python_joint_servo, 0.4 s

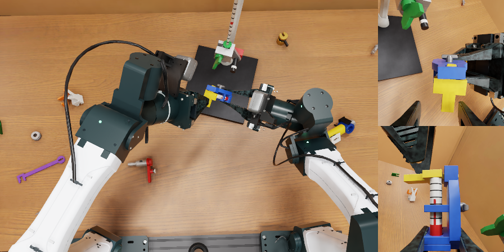R joints 9 81 35 43 -60 -27, 324 -53 270, 36 93 -1, 84 -32 44, 24. L joints -28 78 78 -43 26 -15, 300 12 308, 38 -69 -62, -51 -71 48, 33. Camera 34 43 928, 32 -1 -95, -3 -100 0
right.servo_j([0.166, 1.405, 0.615, 0.756, -1.054, -0.476])
right.gripper.move(0.024)
left.servo_j([-0.486, 1.363, 1.359, -0.756, 0.450, -0.256])
left.gripper.move(0.033)

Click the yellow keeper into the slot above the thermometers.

right.servo_j([0.161, 1.406, 0.606, 0.756, -1.018, -0.467])
right.gripper.move(0.000)
left.servo_j([-0.450, 1.317, 1.390, -0.848, 0.495, -0.216])
left.gripper.move(0.034)
